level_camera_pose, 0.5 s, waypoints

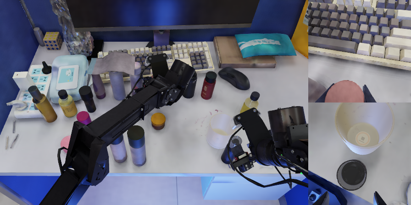R 226 599 296, -23 85 48, 90 0 44, 49. L -3 644 581, -26 56 79, 95 3 30, 32. Camera 710, -1 80 60, 100 1 0
R556650324477585548590500544049 L499661395474556579595503530032

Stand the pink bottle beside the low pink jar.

R557650324477585547590500544050 L500657394475556579596502529000
